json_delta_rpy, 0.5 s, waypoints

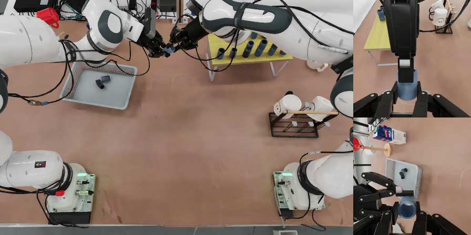R 512 47 318, -1 71 -71, 2 -71 -71, 34. L 511 72 294, 1 -70 -71, -100 -2 0, 34. Camera -91 18 1046, 36 1 -93, 0 -100 -1

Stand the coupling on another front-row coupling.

{"right": {"position": {"x": -0.7, "y": -0.5, "z": 0.5}, "rotation": {"roll": 0.0, "pitch": -0.1, "yaw": 0.0}, "grip": 0.00}, "left": {"position": {"x": -0.7, "y": -0.5, "z": 0.5}, "grip": 0.60}}
